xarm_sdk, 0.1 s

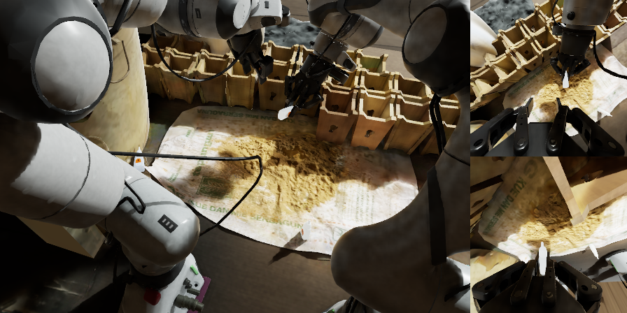R 500 40 173, -52 34 -79, -54 -84 -1, 18. L 478 143 300, 23 -14 -96, -52 -86 0, 55. Camera -206 -27 845, 58 20 -79, 30 -95 -2
right.set_servo_cartesian([499.5, 40.1, 173.4, -179.3, 38.0, -32.0])
right.set_gripper_position(168)
left.set_servo_cartesian([478.2, 143.4, 299.6, 180.0, -15.4, -31.1])
left.set_gripper_position(526)

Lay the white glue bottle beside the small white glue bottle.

right.set_servo_cartesian([437.5, -10.6, 155.2, -179.5, 34.0, -23.6])
right.set_gripper_position(0)
left.set_servo_cartesian([479.1, 185.7, 317.1, 180.4, -15.0, -30.7])
left.set_gripper_position(522)
